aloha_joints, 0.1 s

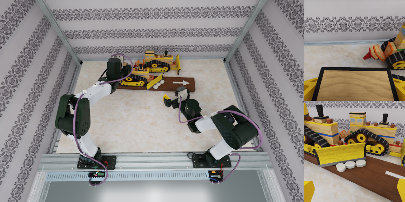R joints 28 94 21 68 3 0, 358 -117 131, 89 44 -10, 44 -90 1, 93. L joints -14 104 71 8 -11 -7, 522 184 181, 90 -7 -43, -7 -100 1, 63. Camera -102 2 848, 49 1 -87, -1 -100 -1
[-0.237, 1.808, 1.234, 0.135, -0.190, -0.116, 0.68, 0.490, 1.647, 0.362, 1.188, 0.046, 0.001, 1.00]

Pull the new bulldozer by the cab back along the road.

[-0.309, 1.834, 1.263, 0.104, -0.187, -0.201, 0.24, 0.490, 1.647, 0.362, 1.188, 0.046, 0.001, 1.00]
